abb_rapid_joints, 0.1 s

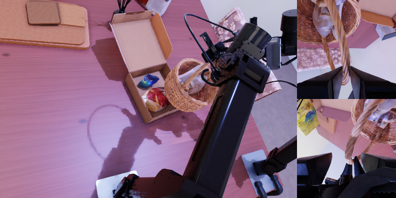R joints 34 107 126 -63 -30 -70, 337 26 337, 23 76 -60, -81 -19 -55, 55. L joints -36 85 97 -55 2 24, 317 69 324, 58 -45 -68, 77 56 29, 13. Camera 14 501 743, 37 -40 -84, -19 -91 36
T_ROB_R: MoveAbsJ [33.6,107.4,126.5,-63.4,-30.4,-69.6], vmax, fine, tool0;
T_ROB_R: g_MoveTo 55.5;
T_ROB_L: MoveAbsJ [-36.2,84.6,96.5,-54.8,2.5,24.3], vmax, fine, tool0;
T_ROB_L: g_MoveTo 12.7;

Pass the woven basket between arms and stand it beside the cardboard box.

T_ROB_R: MoveAbsJ [33.2,107.1,126.6,-64.2,-30.5,-69.9], vmax, fine, tool0;
T_ROB_R: g_MoveTo 55.8;
T_ROB_L: g_MoveTo 0.0;
